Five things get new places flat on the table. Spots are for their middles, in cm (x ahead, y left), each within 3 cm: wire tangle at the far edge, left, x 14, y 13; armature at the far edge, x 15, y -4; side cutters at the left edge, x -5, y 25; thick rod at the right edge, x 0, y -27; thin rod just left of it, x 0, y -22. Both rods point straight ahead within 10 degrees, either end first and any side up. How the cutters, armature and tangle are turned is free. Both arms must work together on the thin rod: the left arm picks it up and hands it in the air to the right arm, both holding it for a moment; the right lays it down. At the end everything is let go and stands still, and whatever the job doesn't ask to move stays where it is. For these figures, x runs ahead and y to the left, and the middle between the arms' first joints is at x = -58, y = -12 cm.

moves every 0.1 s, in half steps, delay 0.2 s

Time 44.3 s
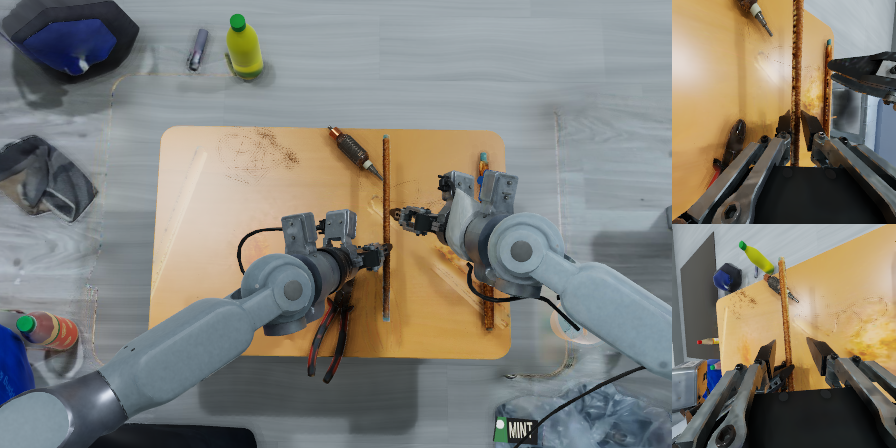C577 R521812324456583534589546500044e626736243 L516822312553577535583444499014e406735234

Le498512494
L498502496
L499504498
hold
hold
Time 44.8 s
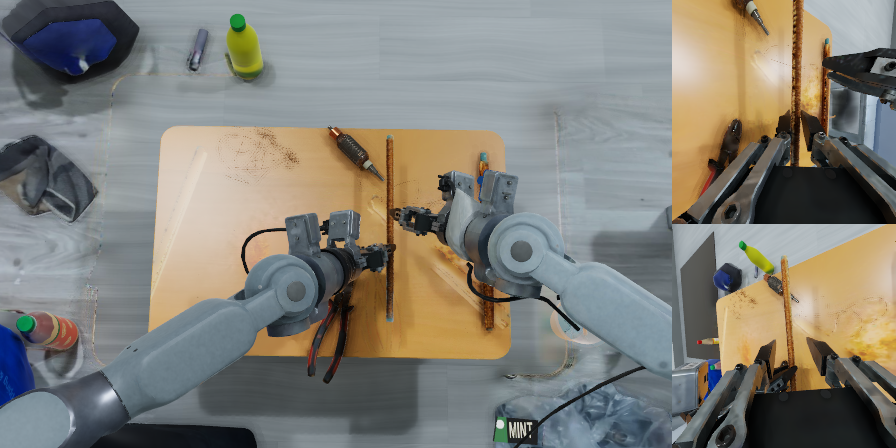C577 R521812324456583534589546500044e626736243 L517821312553577535582443499014e406736234

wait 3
R492514507
R486526512
R483532511
R492522507
R494516507
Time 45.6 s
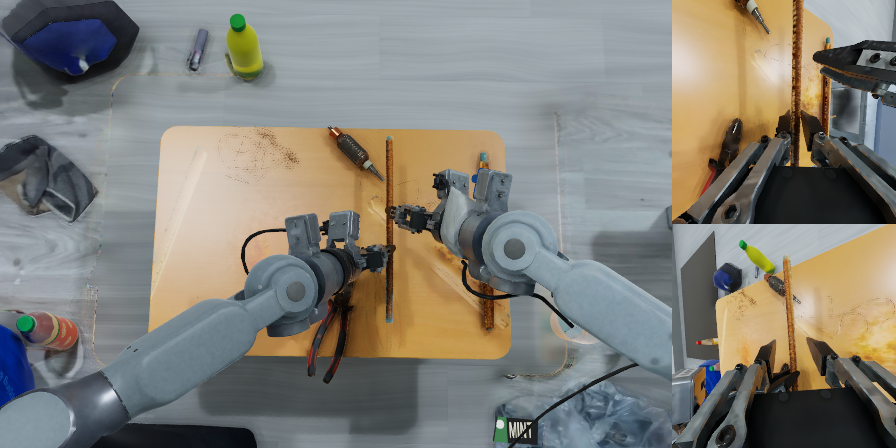C577 R519815325456583535588547500044e624737244 L517822312553577535583444499014e406736234

R492516507e490522502
R491518506e490522502
R491514506
R490510508
R490512506
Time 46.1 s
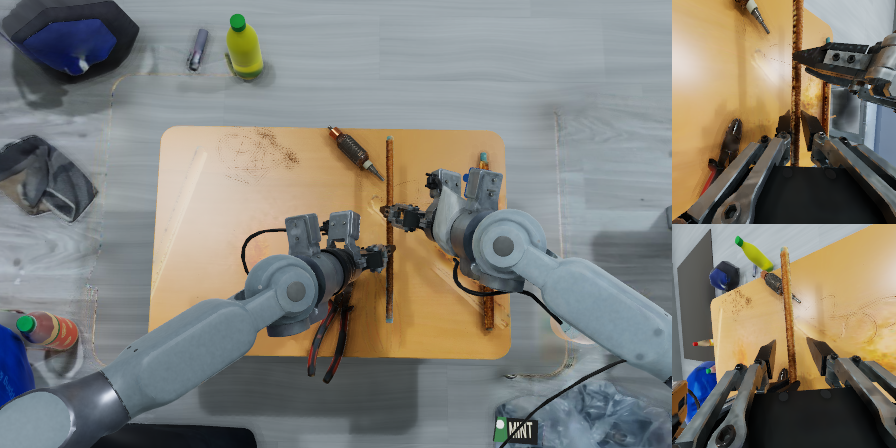C577 R517820327457583534589546500044e621741246 L517822312553577535583444499014e406736234

R491512506
R497508503500500500460
R500506500500500500460
R500504500500500500469
R497502499500500500487
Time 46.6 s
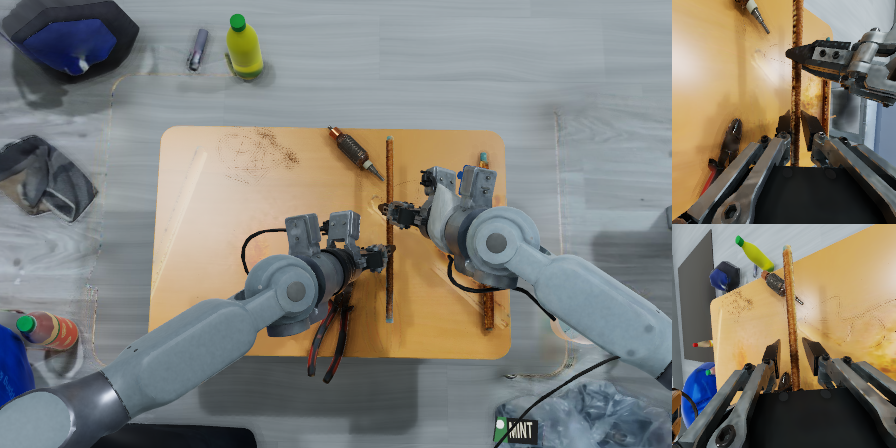C577 R515821328456583535589546500023e619742247 L517822312553577535583444499014e406736234

R497502499500500500487
R497502499500500500487
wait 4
L500498500499500498537
L499498498499500498537
L494494496500500500540
R501496502 L489490494500500500521
R529500501500500489490 L481478490500500500514
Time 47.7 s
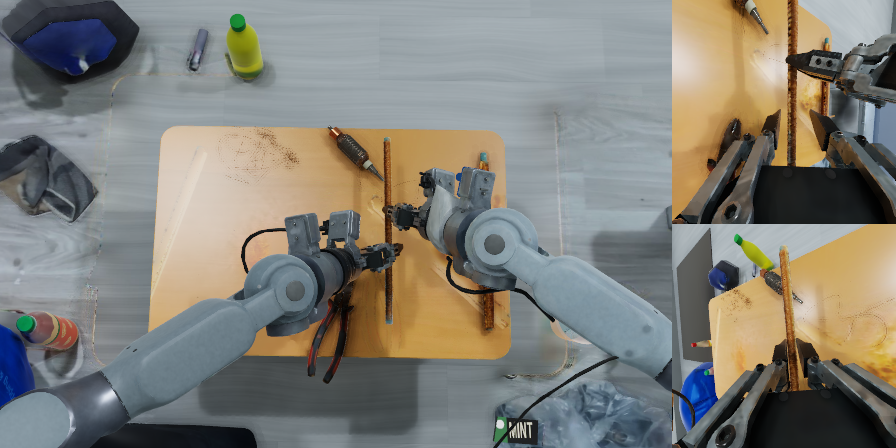C577 R515822328457583535589546500014e619742247 L517821311554577535582443499045e406736234

R558506500500500478490 L476468488500500500507
R572506501501500476490 L475462486500500500506
R571508499501500476490 L476462484e475500471
R568510498500500474490 L485478491e485508480
R568512498500500474490 L498494496
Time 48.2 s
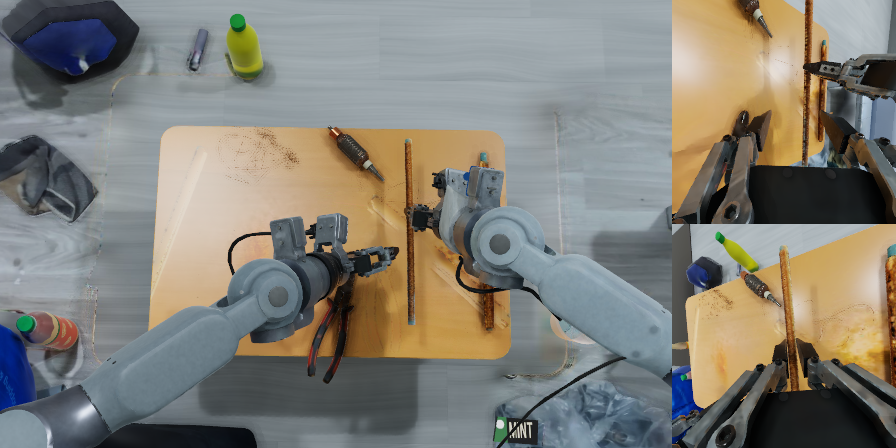C577 R526824327469588534594533500014e620739246 L512815309554577535582443499065e402733230

R566518499500500474490 L500504496
R565526500499500477490
R537518500498500486490
R525522503501502487490
R520528503500500485490
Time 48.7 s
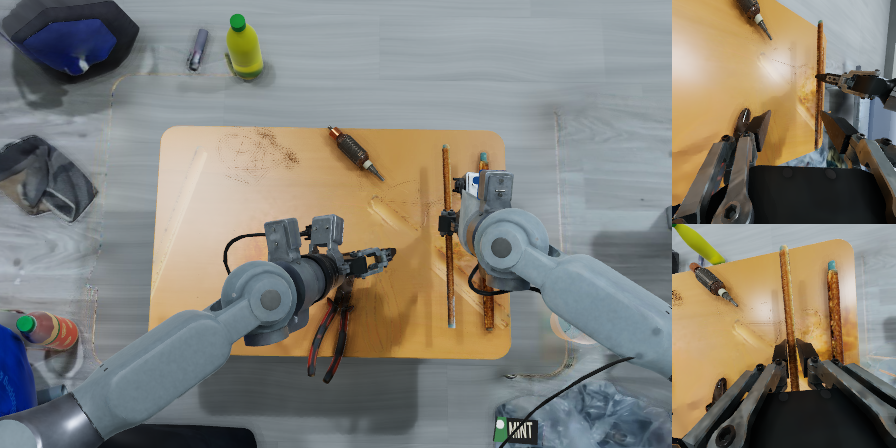C577 R541828327487593534599514500014e621736246 L511813308554577535582443499066e400734227

R523534497498500486490
R517526500500500489490
R510520503
R505520502
R505518502501502497490 Le499512498
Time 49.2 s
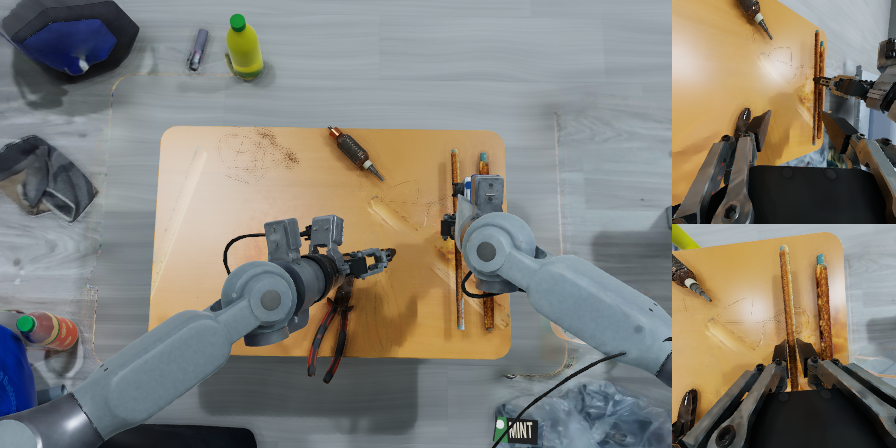C577 R546835327498594534600502500014e618737248 L511813308554577535582443499066e400735227

R504518500e490494506 Le498514496
R502516499e490492506
R507512501498500496490
R506512504
R503506503501500497520
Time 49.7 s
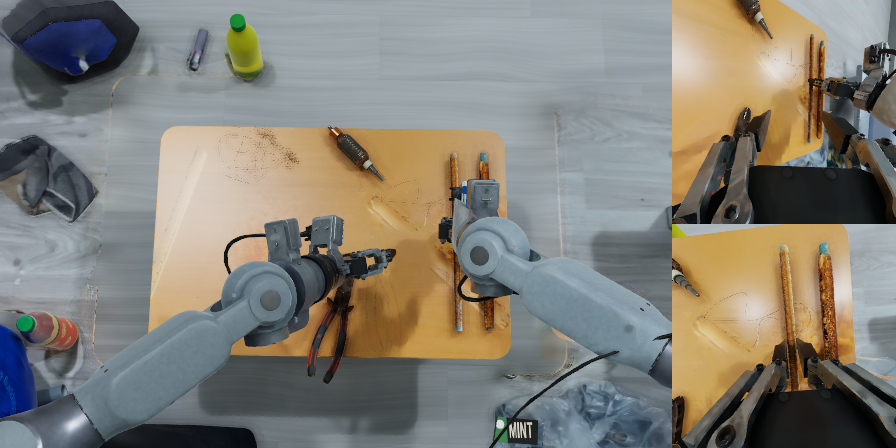C577 R546839326499594534600501500014e616738249 L511813308554577535582443499066e400736227

R504504500501500497520
R502502499500500500517
R502502499500500500505
hold
R504502498
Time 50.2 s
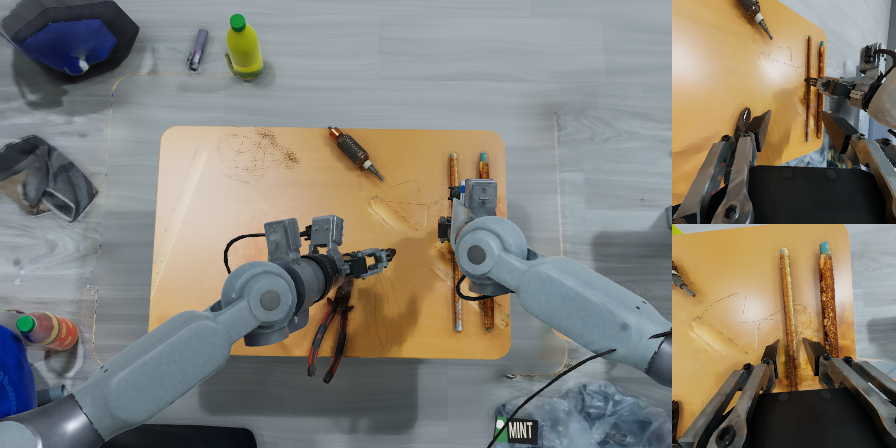C577 R547840327500594534600500500033e615738250 L511813308554577535582443499066e400736227

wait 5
R501478497 L490510485496508512500
R500456496 L478520468493514525500
R497440497 L480518467494516528500
R493436494 L479520465494516528500
R494442485 L481520463493516526500
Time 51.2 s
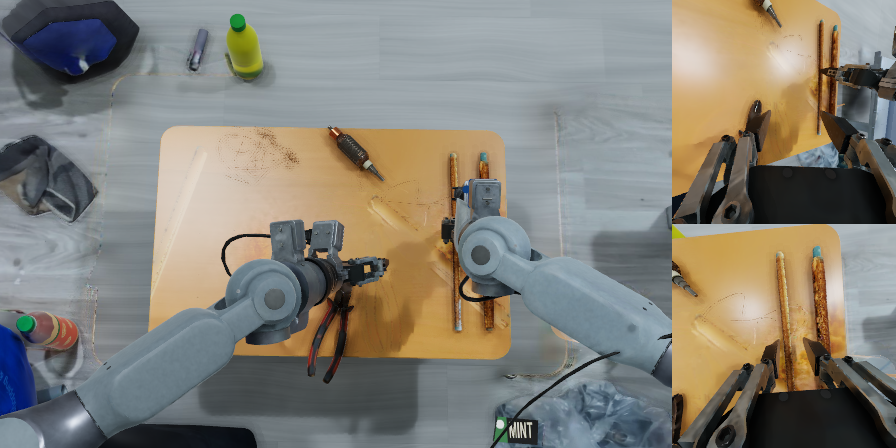C577 R548836326501594534600499500033e617735249 L507816303546584529588453495066e401734229

R494444479 L479520463493516526500
R493454466 L479522465492516529500
R492462460 L479522465494516528500
R491478473 L490512480498510516500
R493488492 L491512482494508513500
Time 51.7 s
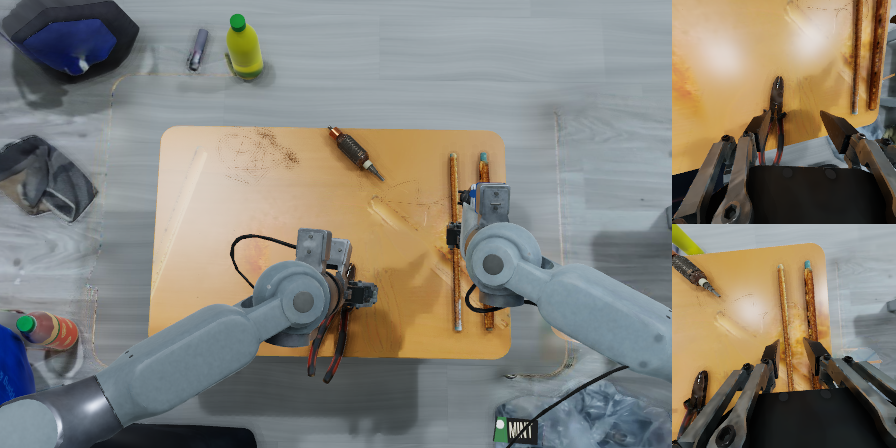C577 R548824320501594534600499499033e621730247 L501822294526595517596477484066e406731234

R496494502 L485514480494510517500
R496494502 L486514482496508517500
R496494502 L494508490497504510500
R498496501 L496506491499504507500e514480514
L494508490499506509500e516476513
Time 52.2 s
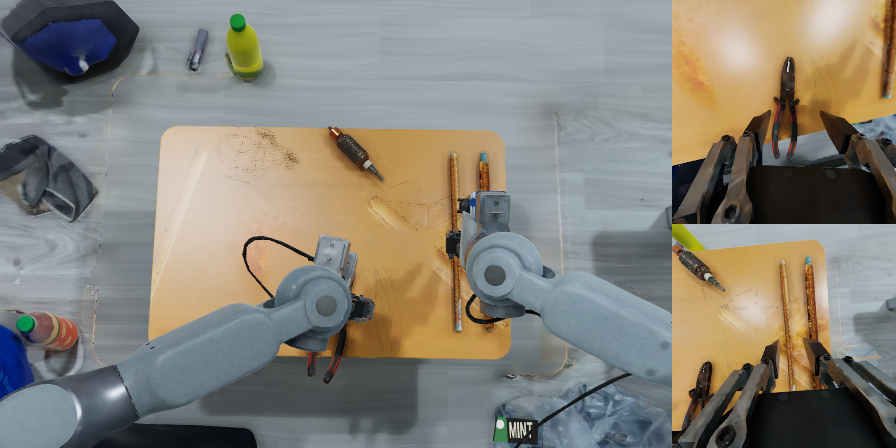C577 R547822317500594534600499500033e623729246 L497826288513598512597490477066e410728239

L494508490497506510500
Re500510500 L494508490497504510500
Re500510500 L493506494499504509500
L494506491499504507500
L497504493498504505500
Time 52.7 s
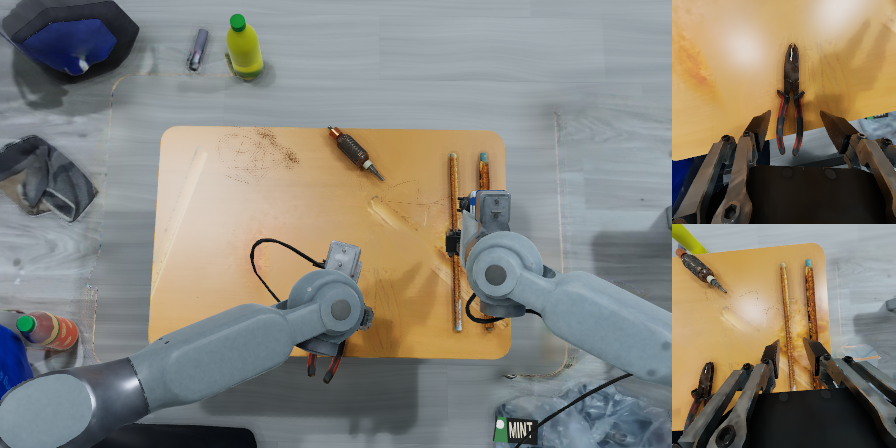C577 R547821318500594535600500500033e623729246 L496828286506599510596497473066e413725242

L498502496e509482507
Le507484506
L500498504
hold
hold
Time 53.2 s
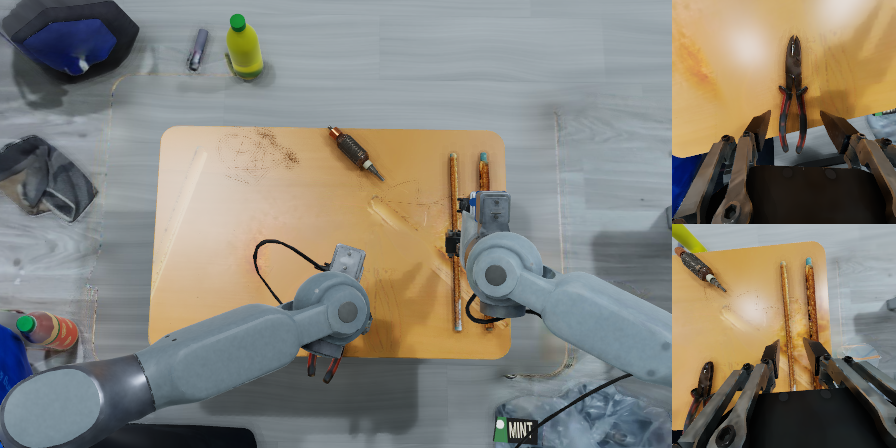C577 R547822317500594534600500500033e623730246 L495829284503600509596500471066e415724243

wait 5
L500520500
L500538500
L498550496
L499550498
L497540499
L497532497e512502508
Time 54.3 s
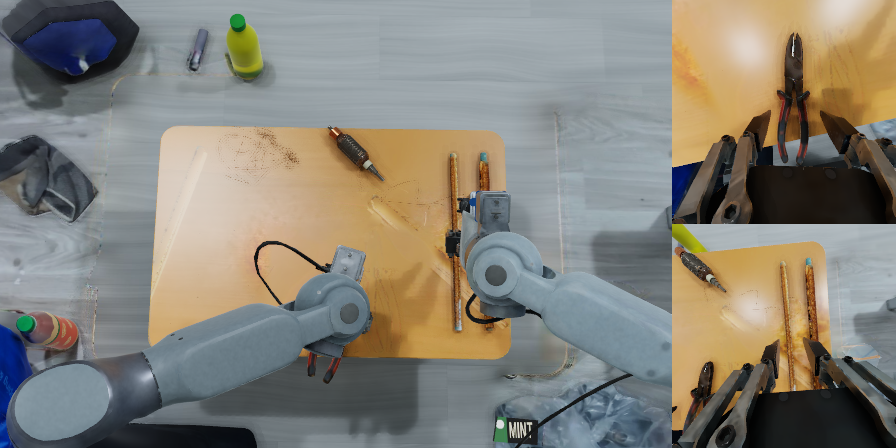C577 R547822317500594534600500500033e623730246 L495836285503600509596500471066e416726244

L499516498500500500460e509494507
L496504502501500502460
L499498503501500502460
L500500500500500500460
L500500500500500500460
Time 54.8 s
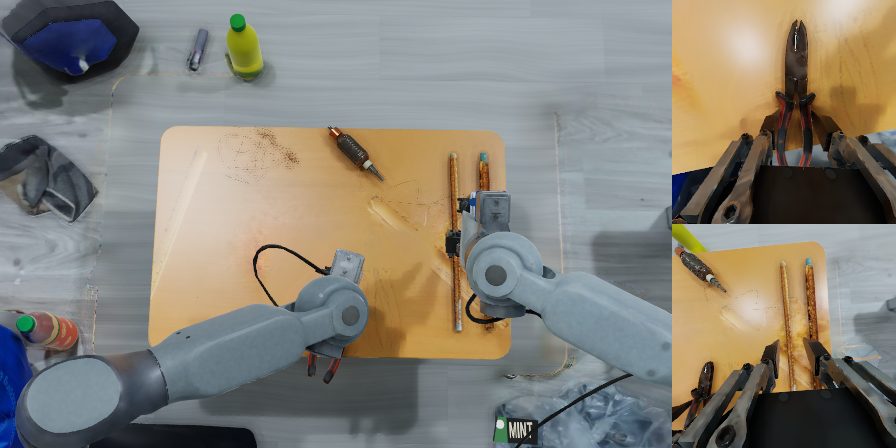C577 R547822317500594534600500500033e623730246 L495841285503600509596500471042e418728245

L500500500500500500460
L498486501
L498470501
L501444502
L503428503
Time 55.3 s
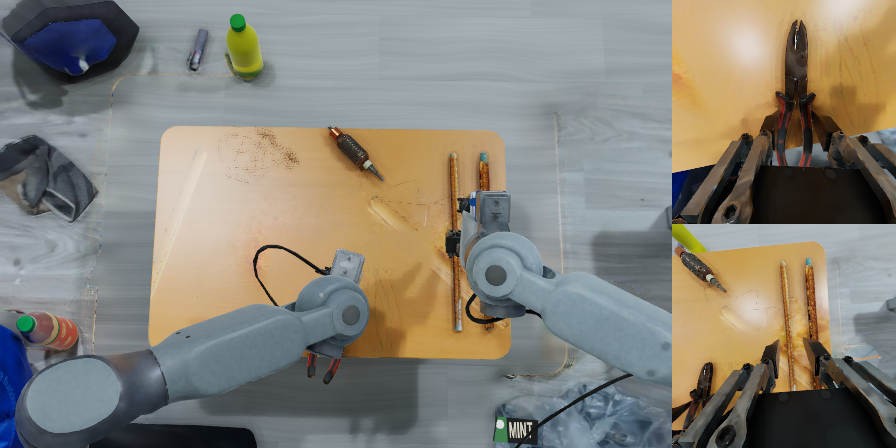C577 R547822317500594534600500500033e623730246 L495841285502600508596500471042e418727245

L504452505
L502482506
hold
hold
hold
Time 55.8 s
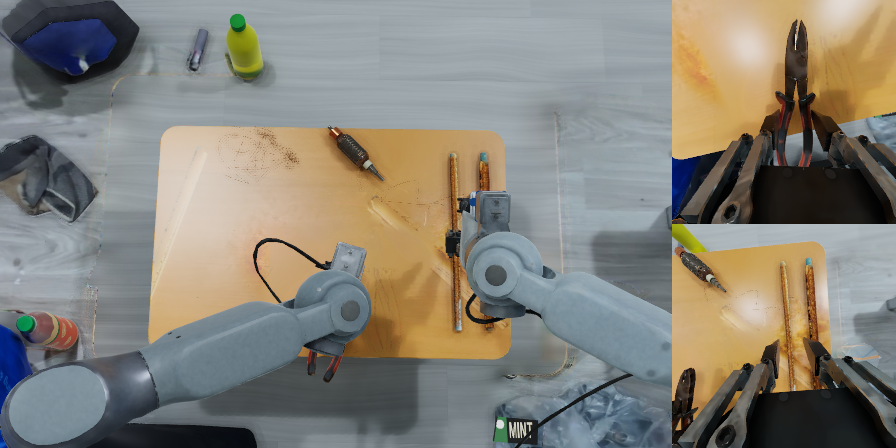C577 R547822317500594534600500500033e623730246 L495830285503600509596500471042e415721243

L471492509
L447482519
L434480529
L436482528
L433486527e487440479
L434488529e511394489
L425488533
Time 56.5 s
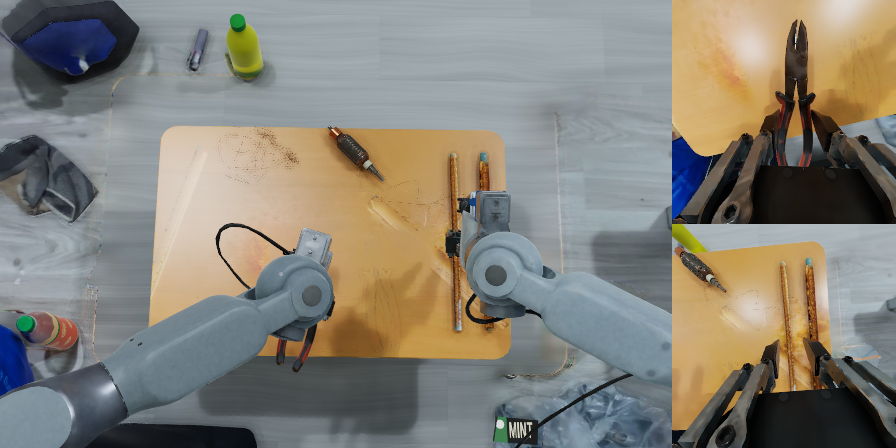C577 R547822317500594534600500500033e623730246 L483827289502600508596500471042e409720238

L420490532
L421494530
L421496530
L421498530
L423498529e528458500
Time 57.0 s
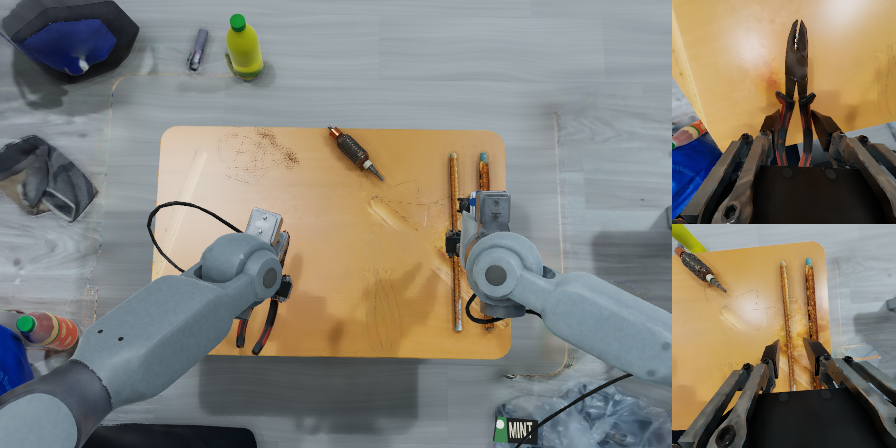C577 R547822317500594534600500500033e623730246 L465825296504600508596499471042e414696235

L424496531e527466502
L424496531502496504490
L427500532
L430502530e513494506
L430514529e514502514
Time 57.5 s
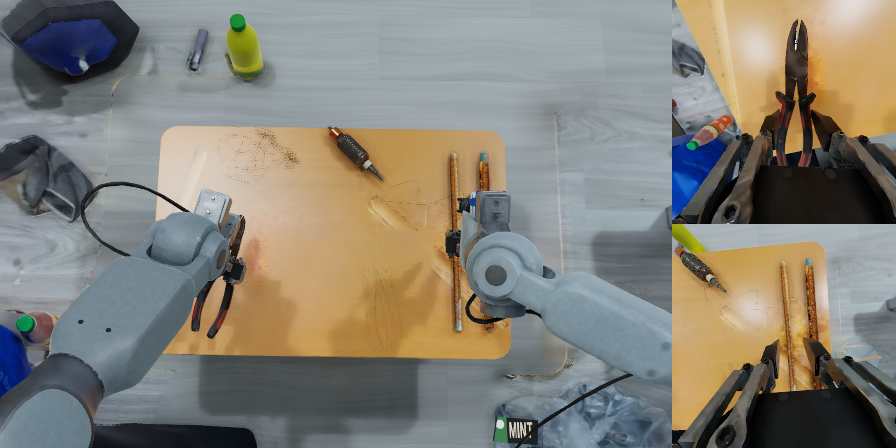C577 R547822317500594534600500500033e623730246 L447825302503600509596500472042e418689235

L431522528
L457518515
L474526511e526504522
L485534510e538504530
L476536505
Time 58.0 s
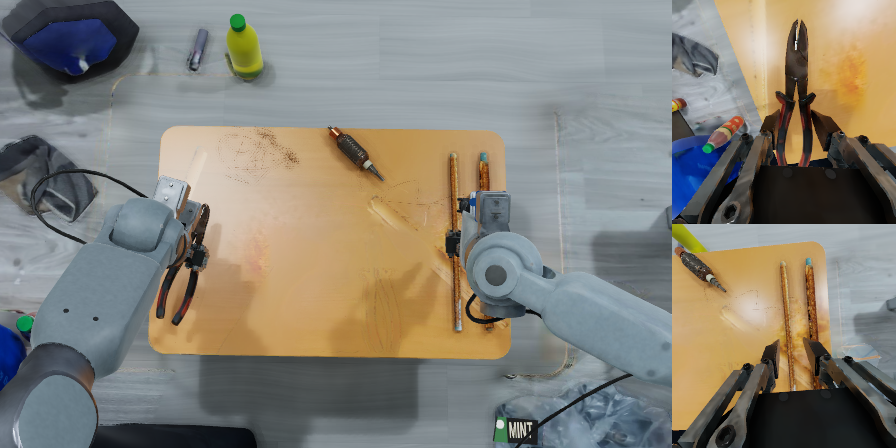C577 R547822317500594534600500500033e623730246 L433828307502600509596501472042e419690236

L480526504
L491520506e530502520
L497520503e540498525
L496518500
L494518500
